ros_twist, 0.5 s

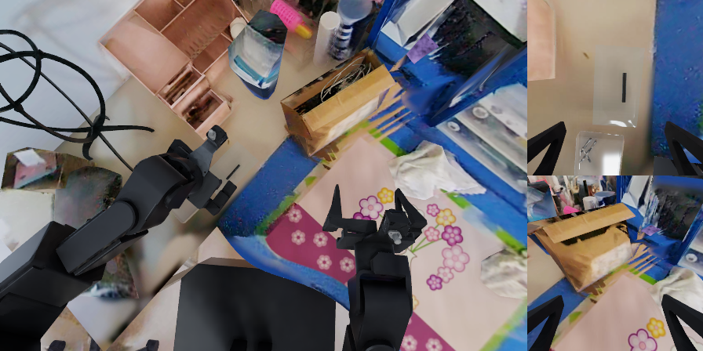R 437 -226 147, 93 0 -37, 0 -100 -1, 99. L 465 68 77, 25 -18 -95, -58 -81 0, 99. Camera 380 -85 630, 16 8 -98, 7 -100 -7

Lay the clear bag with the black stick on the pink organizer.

right_twist: {linear: {x: 0.000, y: 0.000, z: 0.000}, angular: {x: 0.00, y: 0.00, z: 0.00}}
right_gripper: {position: 0.099}
left_twist: {linear: {x: 0.011, y: -0.024, z: -0.022}, angular: {x: 0.07, y: 0.12, z: -0.11}}
left_gripper: {position: 0.099}
